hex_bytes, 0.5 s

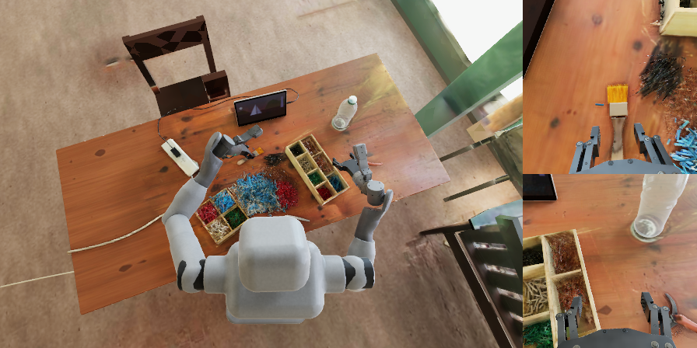R 358 1136 452, -22 59 78, 96 -2 28, 72. L -47 1208 512, 38 87 30, 62 0 -79, 43. Camera 1271, 0 95 31, 100 0 0

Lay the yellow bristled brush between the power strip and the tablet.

80080080080080080000086B83185C7C97D285C69E
